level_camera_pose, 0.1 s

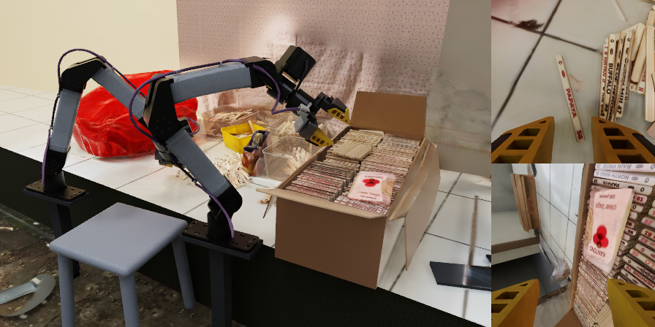R 216 308 945, 79 54 -29, -51 84 17, 56. L -244 572 1375, 13 77 63, 97 1 -22, 28. Camera 614, 0 38 92, 100 0 0
R554577486579554471449584517056 L439643594513577563597501478028

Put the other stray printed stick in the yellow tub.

R554577486579554471449584518056 L439645593513577563598501478028
